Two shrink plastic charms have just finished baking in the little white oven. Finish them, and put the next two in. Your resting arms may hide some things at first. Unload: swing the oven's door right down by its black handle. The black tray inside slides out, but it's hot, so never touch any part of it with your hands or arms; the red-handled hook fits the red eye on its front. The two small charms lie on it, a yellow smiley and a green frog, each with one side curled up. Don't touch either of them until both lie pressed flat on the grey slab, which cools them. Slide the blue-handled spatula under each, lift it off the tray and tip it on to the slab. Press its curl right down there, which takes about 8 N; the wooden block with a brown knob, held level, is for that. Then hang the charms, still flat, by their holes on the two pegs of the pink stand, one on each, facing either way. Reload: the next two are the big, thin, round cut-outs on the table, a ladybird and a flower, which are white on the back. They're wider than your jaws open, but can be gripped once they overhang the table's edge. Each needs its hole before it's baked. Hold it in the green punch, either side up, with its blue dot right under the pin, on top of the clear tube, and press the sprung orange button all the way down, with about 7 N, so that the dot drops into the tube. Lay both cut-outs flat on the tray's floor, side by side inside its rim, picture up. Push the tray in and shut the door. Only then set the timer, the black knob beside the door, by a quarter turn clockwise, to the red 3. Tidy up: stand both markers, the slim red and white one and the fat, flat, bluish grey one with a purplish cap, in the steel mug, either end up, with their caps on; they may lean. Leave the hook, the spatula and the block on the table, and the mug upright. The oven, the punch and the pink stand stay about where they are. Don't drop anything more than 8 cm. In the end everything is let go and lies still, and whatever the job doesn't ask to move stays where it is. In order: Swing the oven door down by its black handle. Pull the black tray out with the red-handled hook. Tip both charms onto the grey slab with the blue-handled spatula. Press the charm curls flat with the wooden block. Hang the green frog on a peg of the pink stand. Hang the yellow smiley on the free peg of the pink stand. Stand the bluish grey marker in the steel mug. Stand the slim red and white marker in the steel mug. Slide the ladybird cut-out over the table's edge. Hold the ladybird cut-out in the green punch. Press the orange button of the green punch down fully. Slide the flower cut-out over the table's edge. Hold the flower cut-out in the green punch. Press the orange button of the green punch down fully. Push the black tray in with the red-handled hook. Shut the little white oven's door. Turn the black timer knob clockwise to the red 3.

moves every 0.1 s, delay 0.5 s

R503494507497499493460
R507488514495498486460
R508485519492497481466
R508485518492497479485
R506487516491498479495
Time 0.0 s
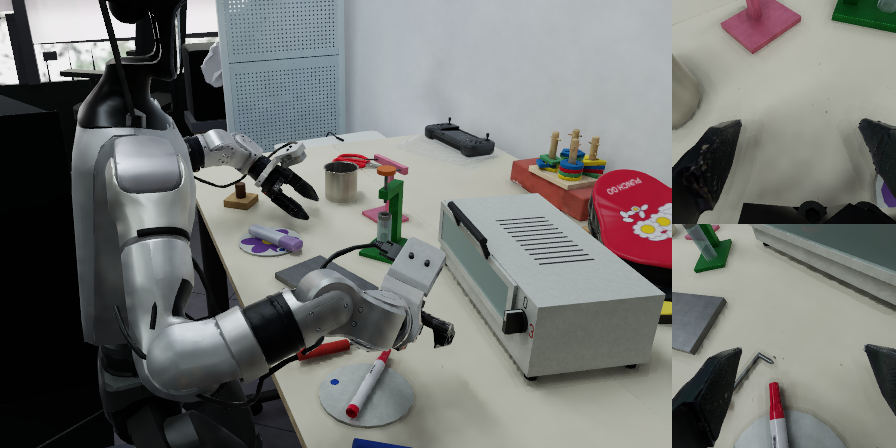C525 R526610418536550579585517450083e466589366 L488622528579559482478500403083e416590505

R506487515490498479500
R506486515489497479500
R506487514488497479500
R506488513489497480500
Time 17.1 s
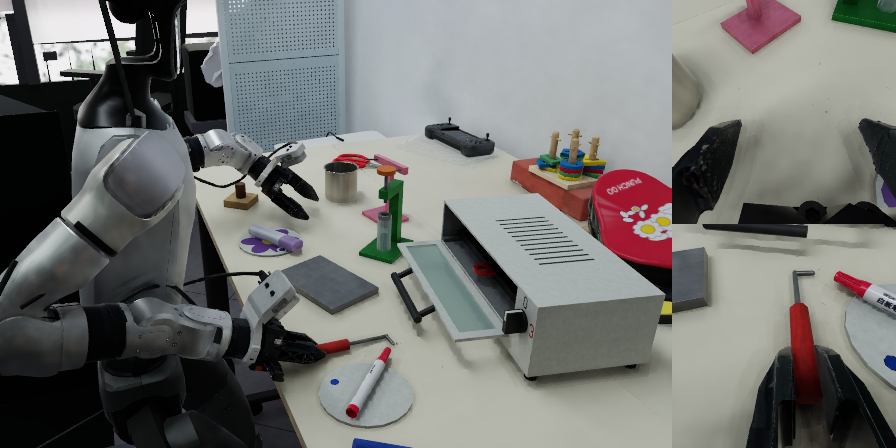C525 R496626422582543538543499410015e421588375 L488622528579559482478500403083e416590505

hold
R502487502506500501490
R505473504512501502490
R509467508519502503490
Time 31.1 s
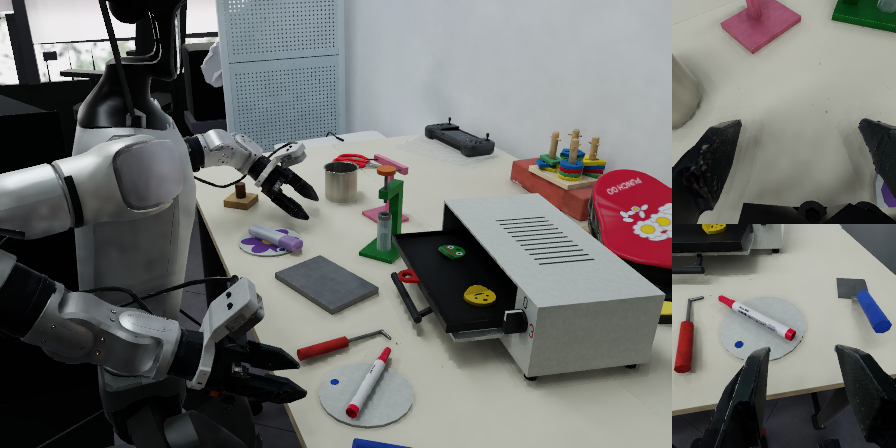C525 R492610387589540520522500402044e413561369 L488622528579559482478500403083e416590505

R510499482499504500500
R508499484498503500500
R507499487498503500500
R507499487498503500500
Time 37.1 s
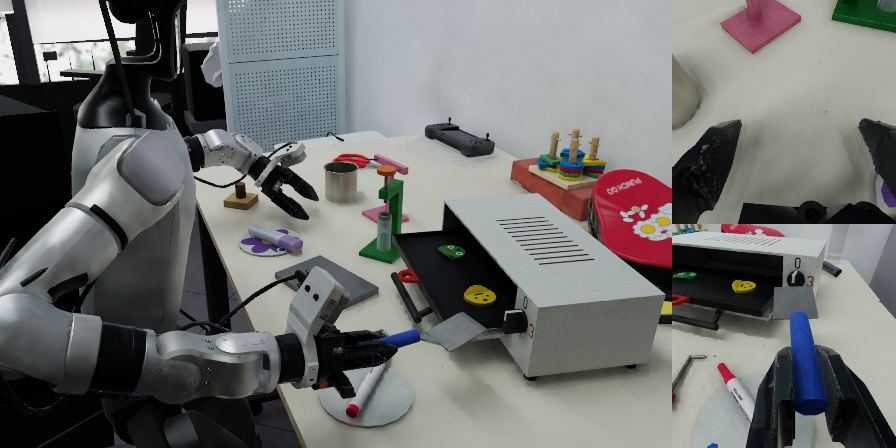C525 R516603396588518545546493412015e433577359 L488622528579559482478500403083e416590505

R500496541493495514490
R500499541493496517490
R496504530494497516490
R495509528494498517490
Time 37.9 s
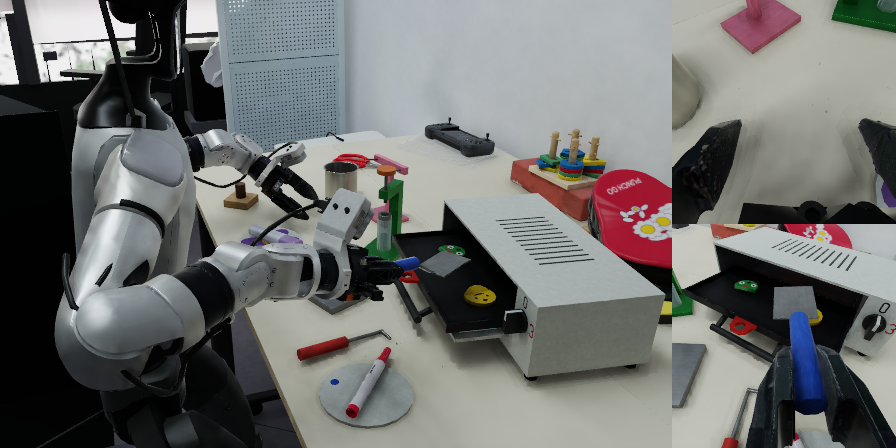C525 R519595421575531559564488424015e454574356 L488622528579559482478500403083e416590505

R499508512497500506490
R501503514498499504490
R501504510498499503490
R502503508498499502490
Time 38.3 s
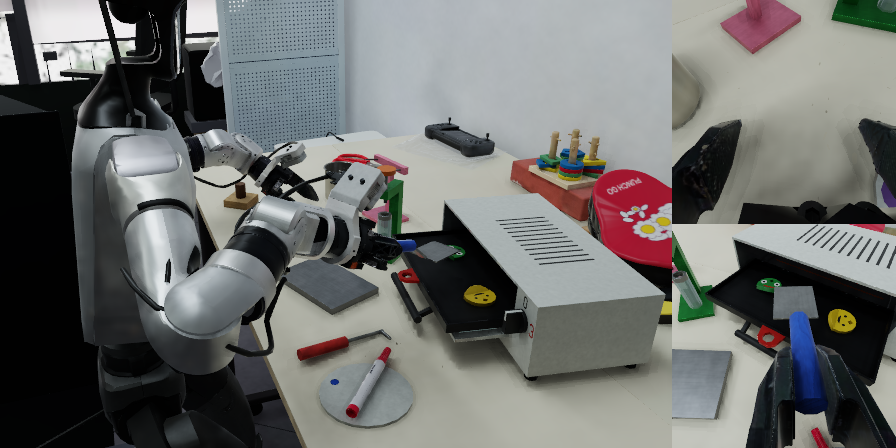C525 R519594434567545559568495427015e472574361 L488622528579559482478500403083e416590505

R502501508
R502500508499500501490
R502499508499500502490
R502499507
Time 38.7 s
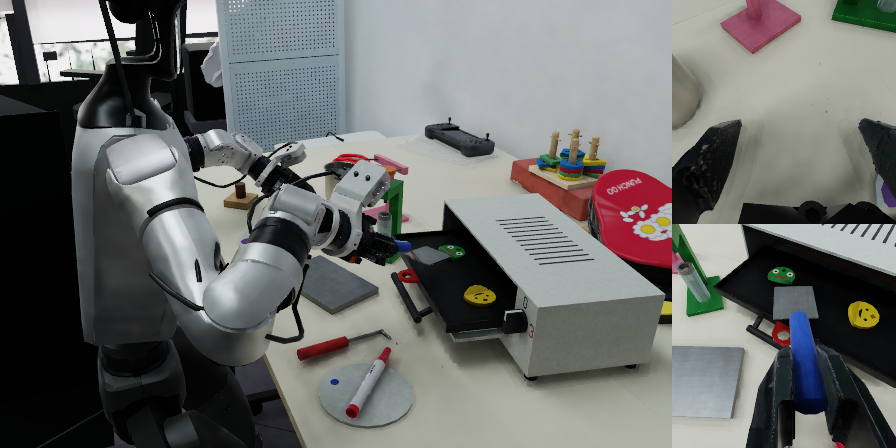C525 R519596438563551558569498428015e479576365 L488622528579559482478500403083e416590505

R502499504
R502499502
R502497501
R502497501
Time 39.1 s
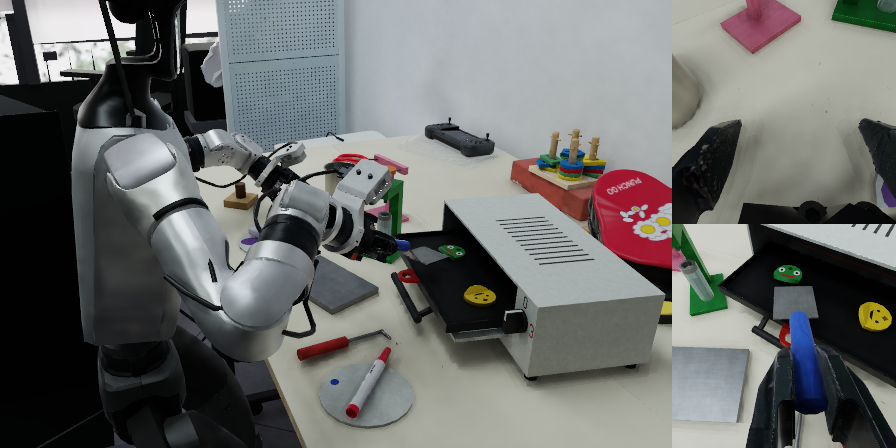C525 R519597441561553558570498428015e481577368 L488622528579559482478500403083e416590505

R502497501
R502496501
R502497501
hold
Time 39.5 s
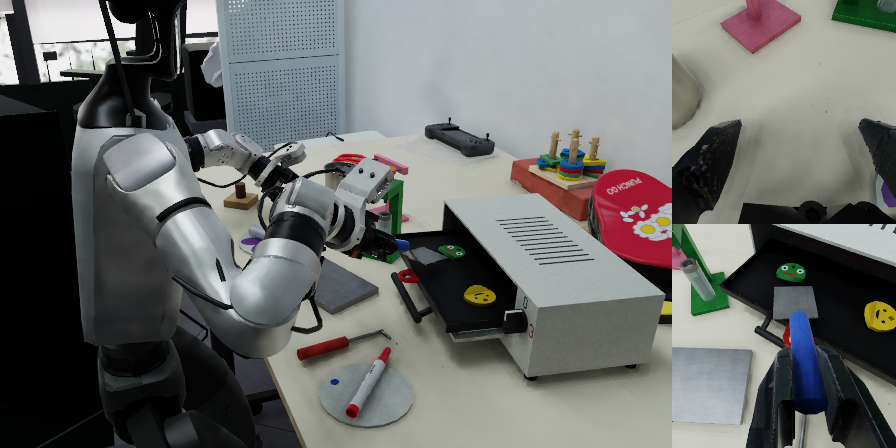C525 R519597442560555558570499428015e483577370 L488622528579559482478500403083e416590505

hold
hold
hold
R500503504
R500507506500502499490
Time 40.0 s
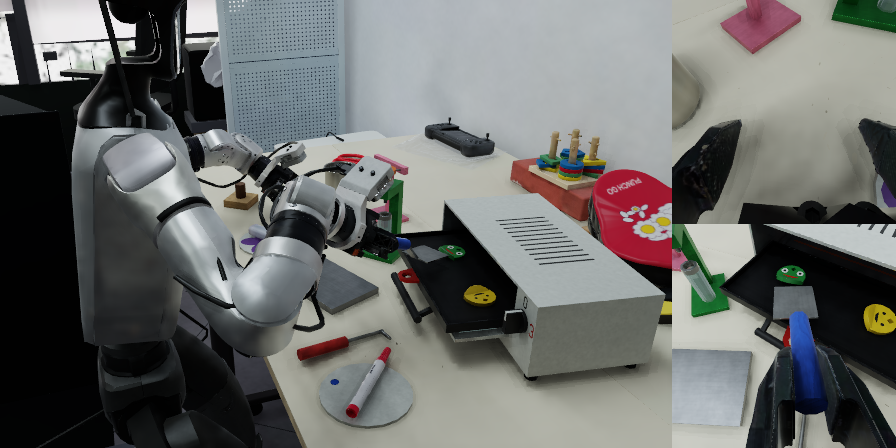C525 R519597443560555558570499428015e483577370 L488622528579559482478500403083e416590505

R499510507
R501509505499503499490
R501507504500503499490
R502506503
R503507503
R503508502
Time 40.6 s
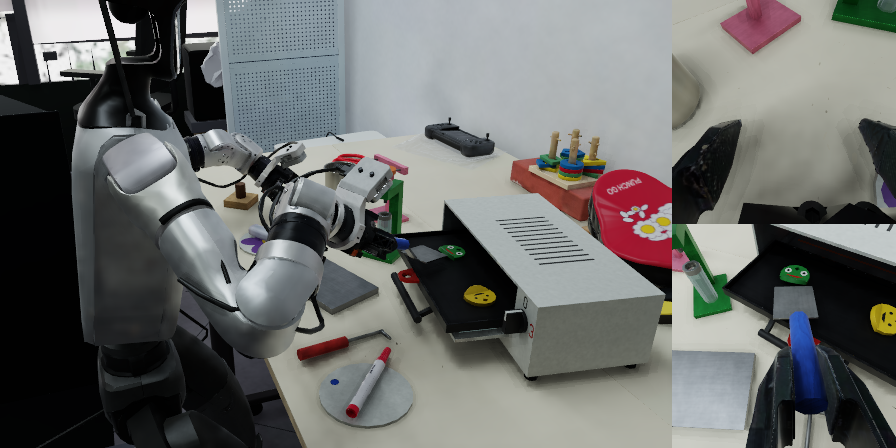C525 R519598444560554558570499428015e484578371 L488622528579559482478500403083e416590505

R501506501
R500504500
R498503500
R498502500
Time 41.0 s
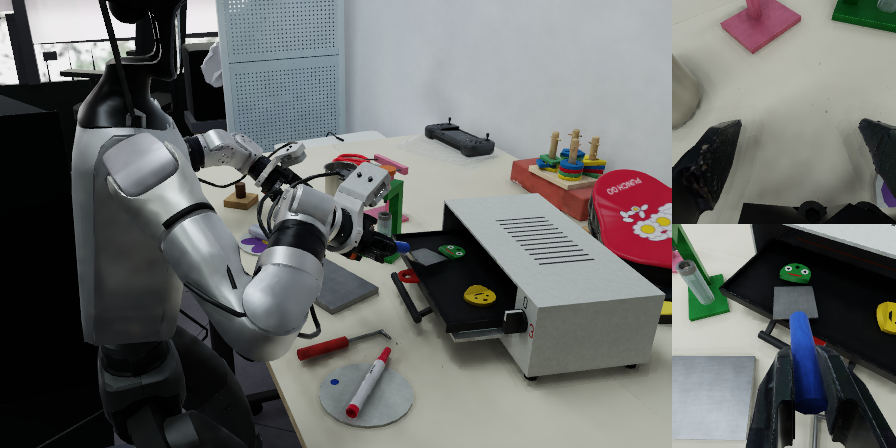C525 R519600446563554556567498426015e484581374 L488622528579559482478500403083e416590505

R498502500
R498501500
R499501500
hold
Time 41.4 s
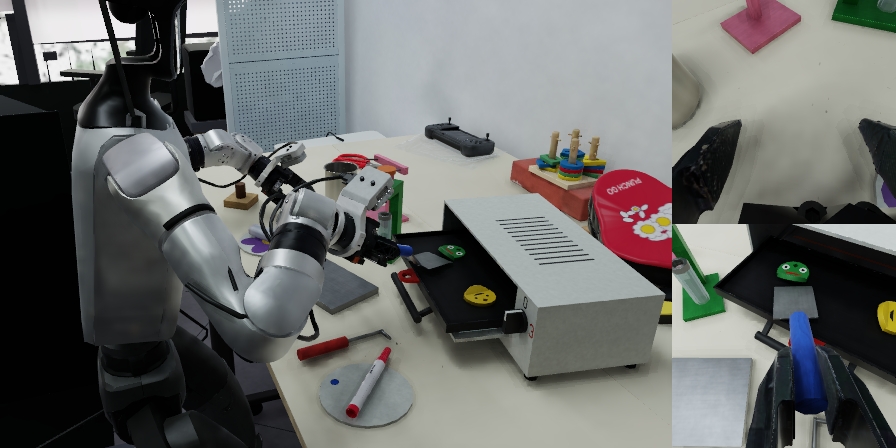C525 R520602446563554556567498426015e484582374 L488622528579559482478500403083e416590505

hold
R501501503
R504502505
R507502506
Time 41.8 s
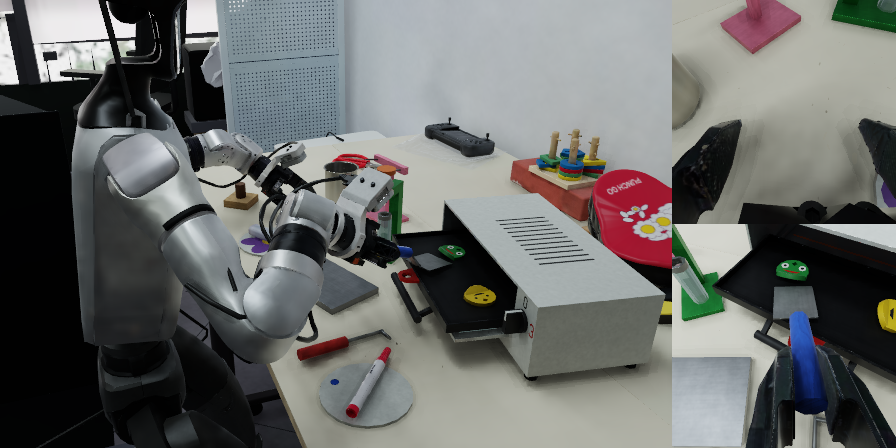C525 R520602446563554556567498426015e484582374 L488622528579559482478500403083e416590505

R509503505
R508503507500502499490
R506503508500505498490
R505503509501507498490
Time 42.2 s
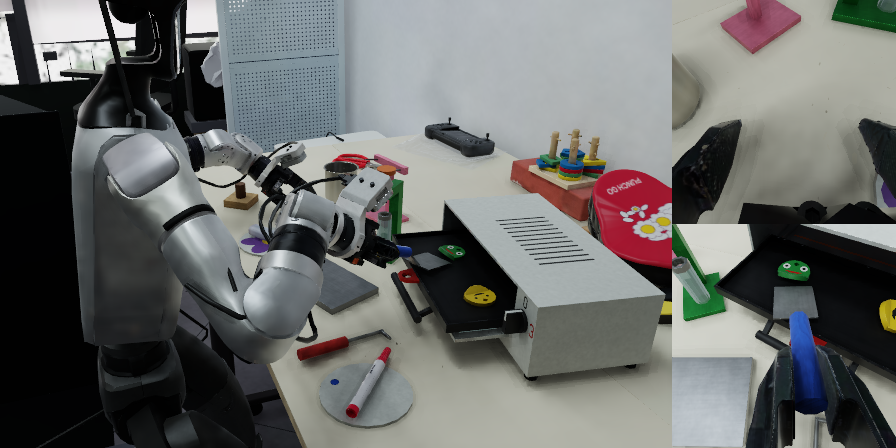C525 R520602447563553556567499426015e484583375 L488622528579559482478500403083e416590505

R505503509501508498490
R506503511501509498490
R506504512500511497490
R506504513500512497490
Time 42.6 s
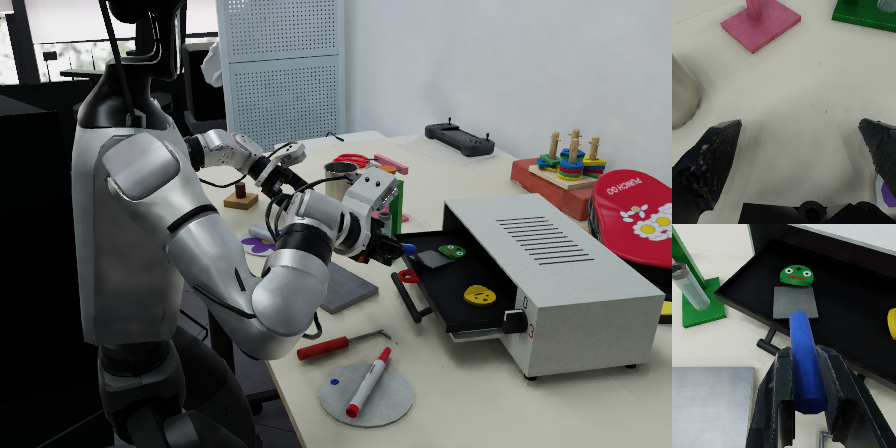C525 R522603450564553556566499425015e485584378 L488622528579559482478500403083e416590505

R506504513500512497490
R506504513500512497490
R507505514500512497490
R508504513500512497490
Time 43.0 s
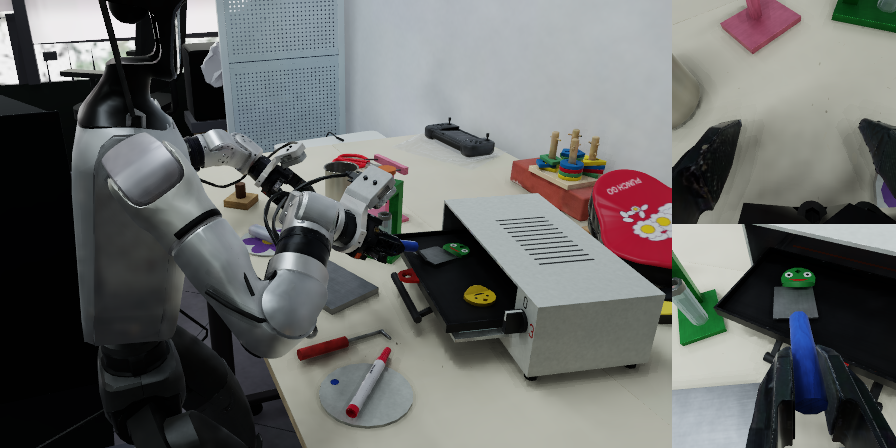C525 R523603454570550551559500420015e485588384 L488622528579559482478500403083e416590505

R508503512499511498490
R508503512499511499490
R508503511499510499490
R506502507499507499490
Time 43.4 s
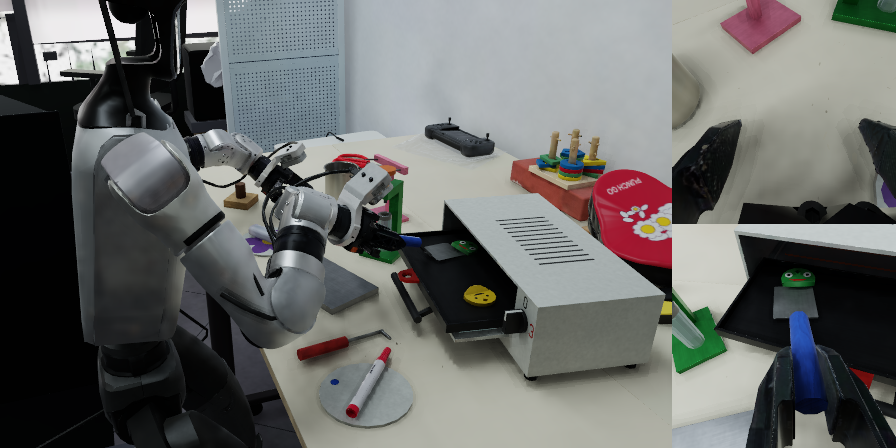C525 R525604460578547542547500412015e485593394 L488622528579559482478500403083e416590505

R505502506499506499490e494503516
R504502507499506499490e493503517
R505502507499506499490
R505502505498504499490
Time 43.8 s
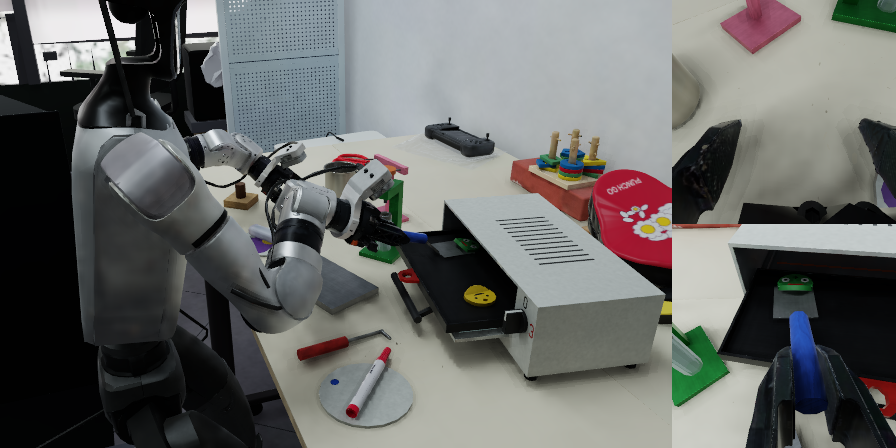C525 R527605465584545531535500406015e484594403 L488622528579559482478500403083e416590505

R503501503
R501500502
R498500501500500496490
R497499500501500492490
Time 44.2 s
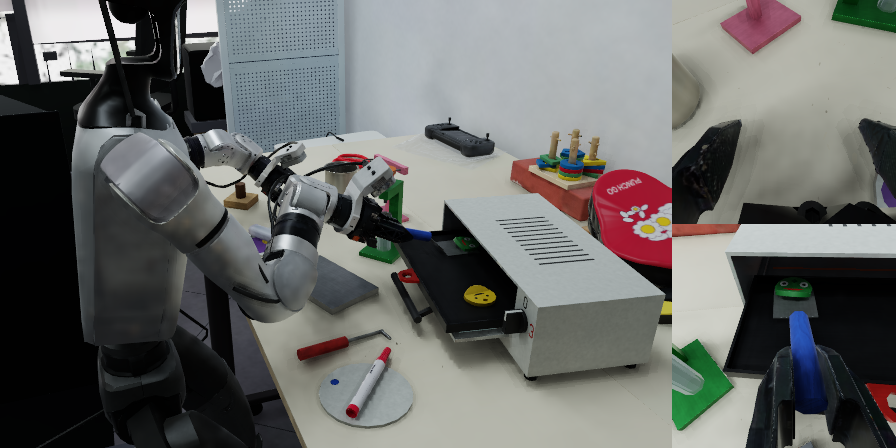C525 R529605468586544525527500404015e482595409 L488622528579559482478500403083e416590505

R495497499503500486490
R493495500505499482490e483513493
R494493503504499487490e486510497
R496490505503499492490
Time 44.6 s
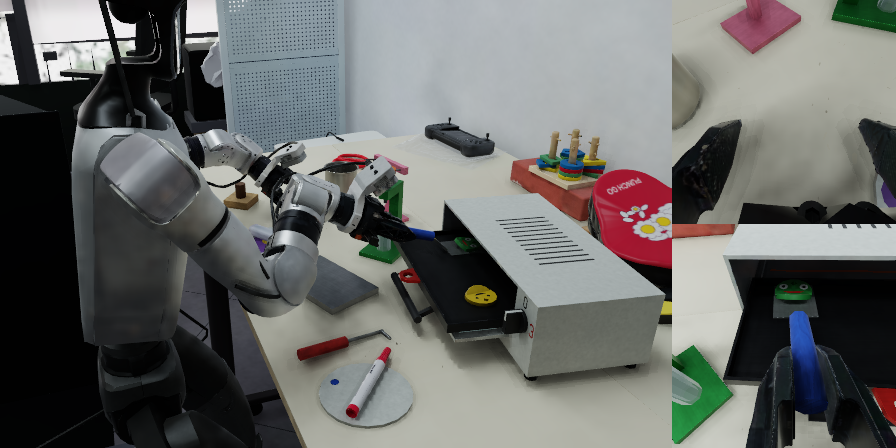C525 R530606468587544522525499403015e482595411 L488622528579559482478500403083e416590505

R498491506501498496490
R498494505501498498490
R497495505
R498495505
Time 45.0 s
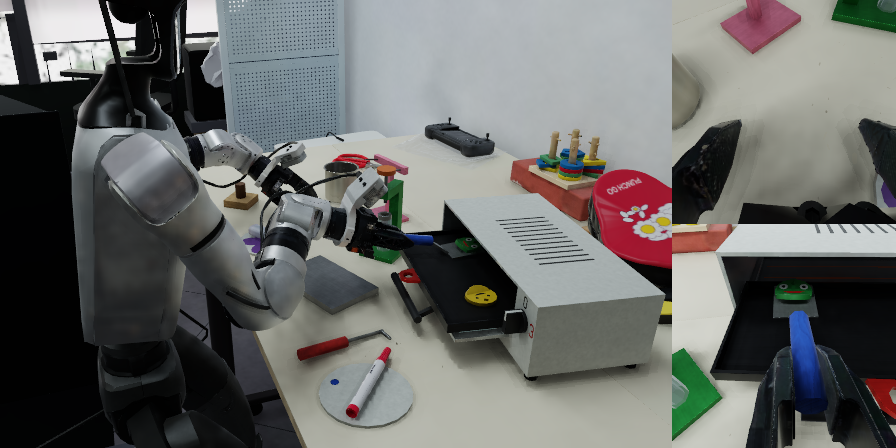C525 R529607466593532521523498403015e479598408 L488622528579559482478500403083e416590505

R498496504
R499497503
R499498502
hold
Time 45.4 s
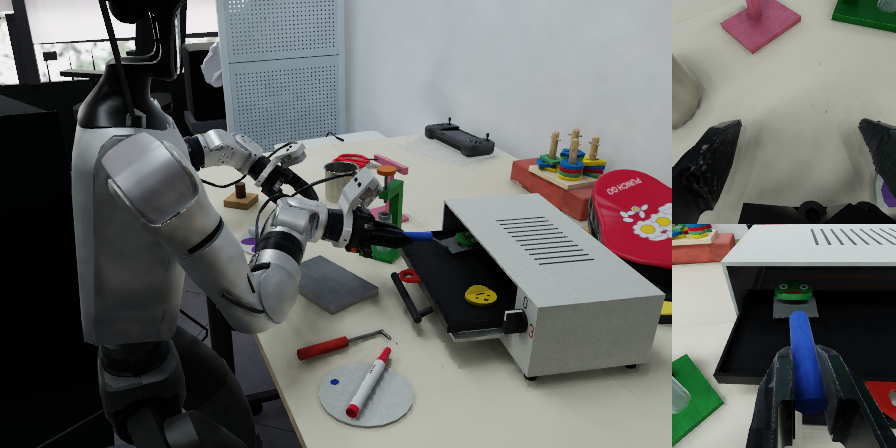C525 R529606466594528521523498403015e477599408 L488622528579559482478500403083e416590505

hold
hold
hold
R489497496500492500490
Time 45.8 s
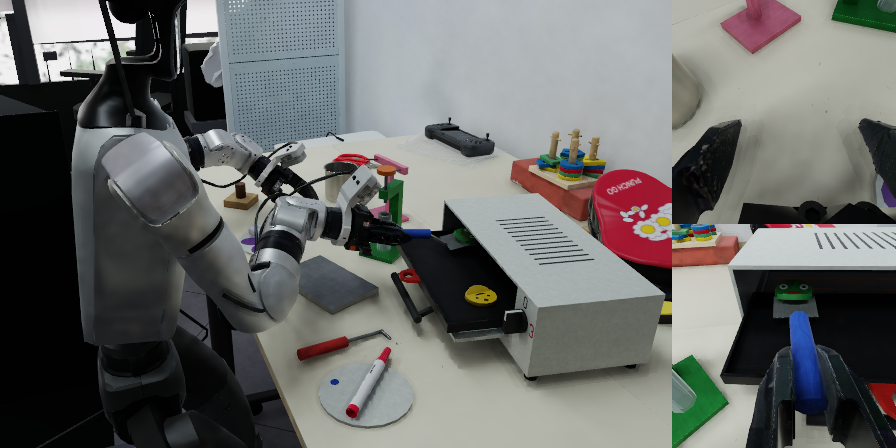C525 R529605467594527523524499403015e477599408 L488622528579559482478500403083e416590505

R479494492499485500490
R473493489499480501490
R473493491499477502490
R477494489499478502490
R479495489500478502490
R482495489500479502490
R484495488500479502490
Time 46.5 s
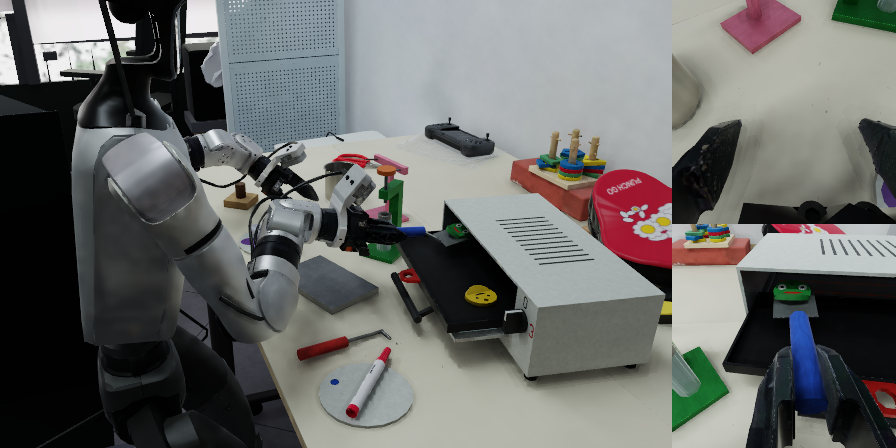C525 R525603465591526532534497406015e478599402 L488622528579559482478500403083e416590505

R485495488501479503490
R486496487501479503490
R486497487501479502490
R487497487501478502490e489476469
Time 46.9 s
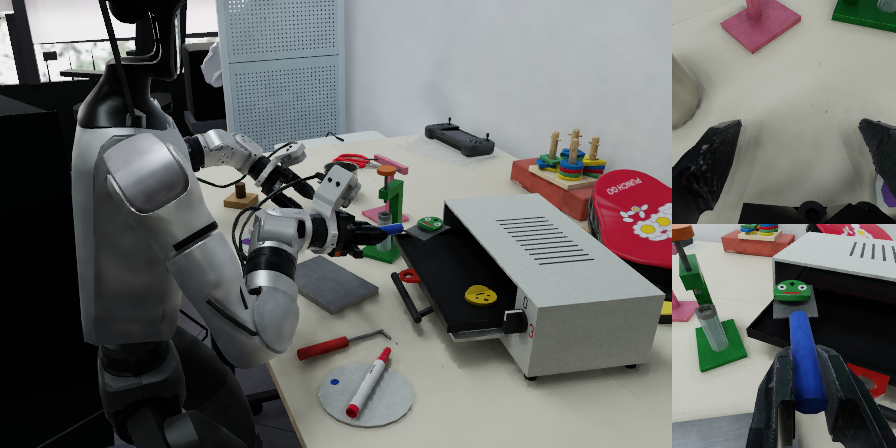C525 R517601461579527555559495419015e479595387 L488622528579559482478500403083e416590505

R489498487501478501490
R492498487501479500490
R495501486500481500490
R495503485500482500490
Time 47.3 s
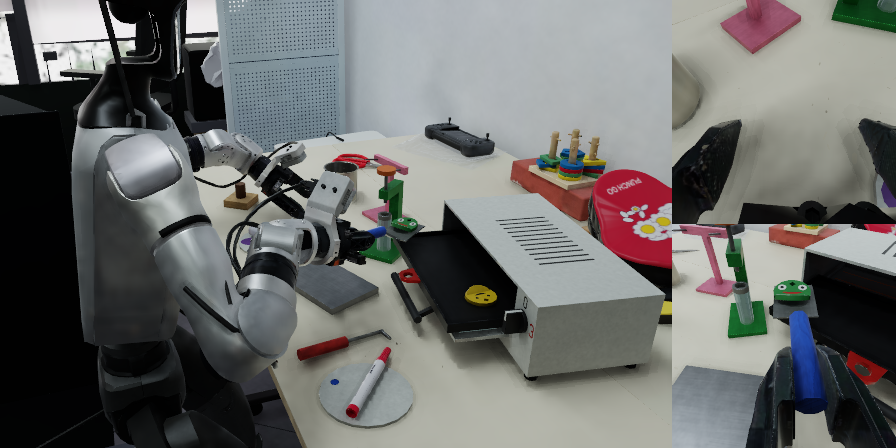C525 R511601457560531574578495438015e478587374 L488622528579559482478500403083e416590505

R496506484500482500490
R496508484500481500490
R497511484500480500490
R497514483499480500490
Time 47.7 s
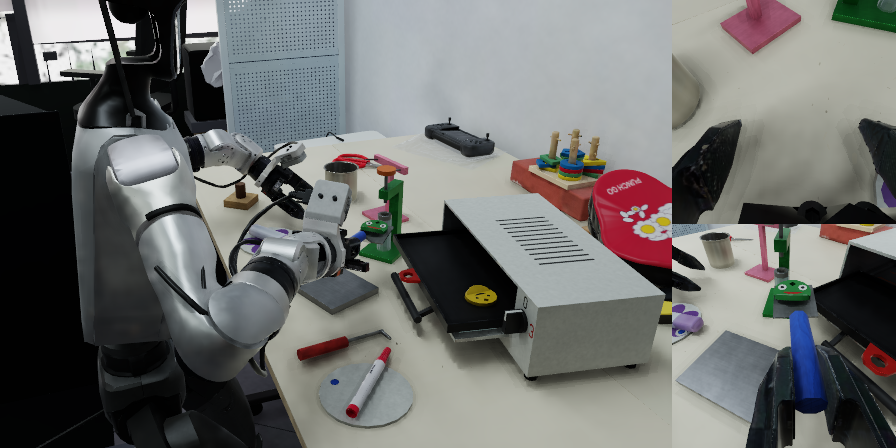C525 R506602453539532586592497460015e475580365 L488622528579559482478500403083e416590505

R498518483498481500490
R498521485498481500490
R500525487498483500490
R502528488498484500490
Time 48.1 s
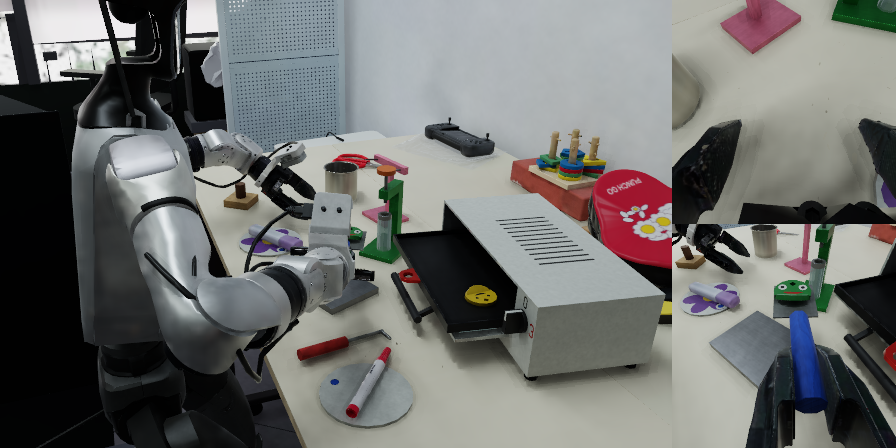C525 R501604448511532594599498489015e474576363 L488622528579559482478500403083e416590505

R503518491493491499490
R505506495488498497490
R503497498485502496490
R501494503486503497490
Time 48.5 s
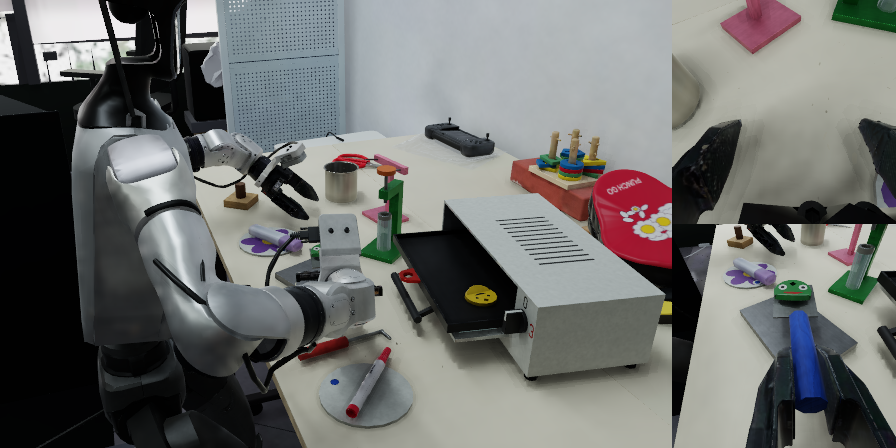C525 R498609445489533594599498513015e476578364 L488622528579559482478500403083e416590505

R501493503487503497490
R502492502488503498490
R502491502489503499490
R502491502489503499490
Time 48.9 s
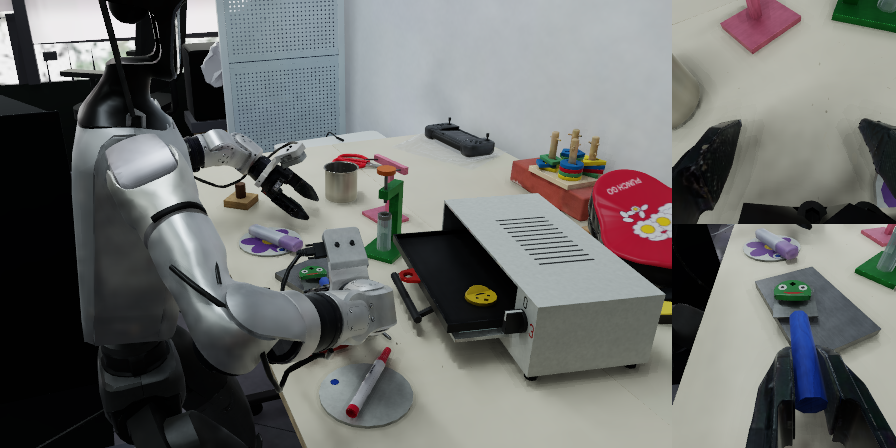C525 R497615443475542587596497529015e479579368 L488622528579559482478500403083e416590505

R502492501489503498490
R502492501488504498490
R502493502488504498490
R502493502489504499490
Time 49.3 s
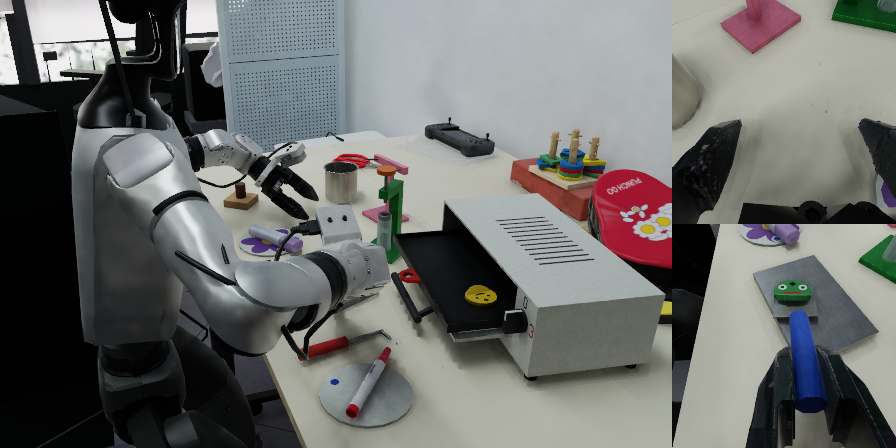C525 R496612445477556579595497530015e483573368 L488622528579559482478500403083e416590505

R502494502489504499490
R502493502489504499490
R502496500492503500490
R503500497496503501490
